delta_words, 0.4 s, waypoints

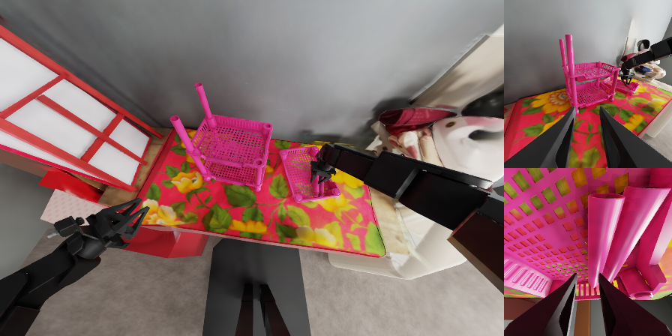R 309 623 296, -10 94 -34, 97 2 -22, 33. L -310 391 109, 61 5 79, 79 0 -61, 36. Base. Camera 671, 0 86 51, 100 0 0

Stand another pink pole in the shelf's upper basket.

R right 9 down 14 away 5 tipaway 1 cw 1 tipright 2 close 1 L right 0 tipaway 0 close 1 B500500501
